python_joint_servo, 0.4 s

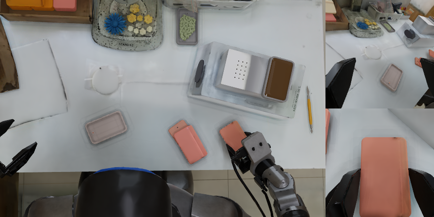R joints 46 -68 1 -11 42 -12 21, 116 -269 35, 56 35 -75, 53 -85 0, 54. L joints 34 35 65 -31 -54 47 -72, 138 228 187, 68 -69 -25, -58 -71 40, 75. Camera 150 -4 888, 6 -8 -99, 0 -100 8
right.servo_j([0.796, -1.186, 0.024, -0.185, 0.739, -0.215, 0.373])
right.gripper.move(0.054)
left.servo_j([0.602, 0.607, 1.130, -0.537, -0.937, 0.820, -1.257])
left.gripper.move(0.075)

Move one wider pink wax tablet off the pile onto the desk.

right.servo_j([0.693, -1.119, 0.109, -0.082, 0.681, -0.217, 0.387])
right.gripper.move(0.043)
left.gripper.move(0.076)
